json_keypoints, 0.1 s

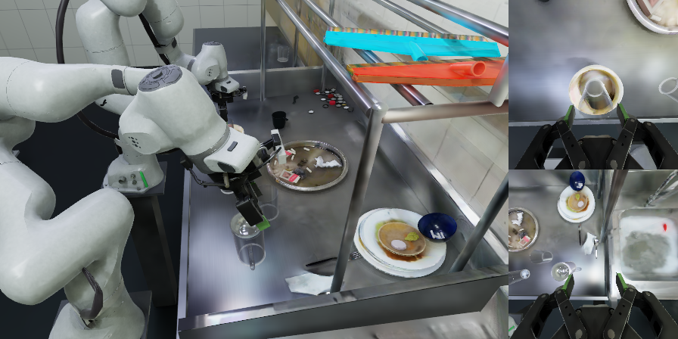R 370 -272 351, 48 1 -88, 2 -100 0, 87. L 332 527 112, 10 0 -99, 0 -100 0, 87. Camera 284 -774 850, 11 79 -61, 99 -13 1
{"right": {"points": [312.5, -273.6, 455.9, 369.0, -218.4, 350.9, 371.5, -325.8, 350.7]}, "left": {"points": [319.8, 526.7, 231.2, 332.0, 473.1, 111.8, 331.8, 580.5, 111.9]}}

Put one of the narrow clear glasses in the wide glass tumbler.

{"right": {"points": [309.7, -278.1, 462.4, 366.5, -222.8, 357.6, 368.8, -329.9, 357.1]}, "left": {"points": [322.7, 526.8, 225.5, 335.0, 473.7, 105.8, 335.0, 581.3, 106.4]}}
